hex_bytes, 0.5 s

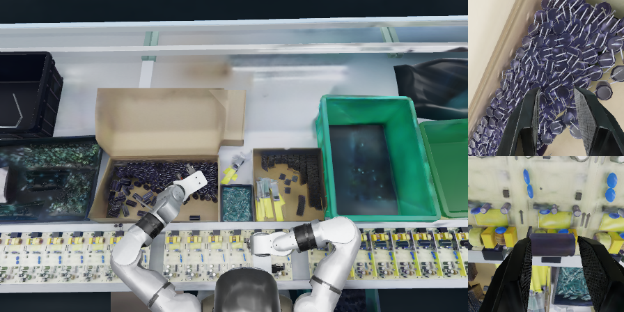R 68 911 99, 2 99 11, -100 2 -5, 35. L -157 917 298, 14 83 54, 50 41 -76, 27. Camera 1006, -1 92 39, 100 1 0

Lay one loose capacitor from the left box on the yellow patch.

8008008007FE7F27FAA775E78077178035534EAACB
